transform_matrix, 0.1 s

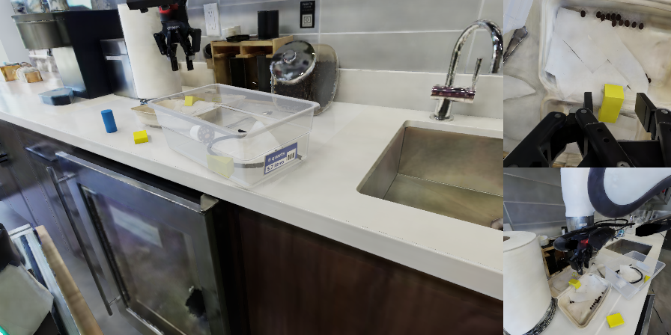R 548 306 153, -3 -6 -100, -40 92 -4, 47. Camera 79 -456 273, 60 65 -46, 71 -70 -6
matrix: -0.917 -0.397 -0.027 0.548 -0.396 0.917 -0.055 0.306 0.046 -0.040 -0.998 0.153; gripper: 0.047

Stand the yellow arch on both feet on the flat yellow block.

matrix: -0.941 -0.282 -0.186 0.591 -0.296 0.954 0.050 0.325 0.163 0.103 -0.981 0.138
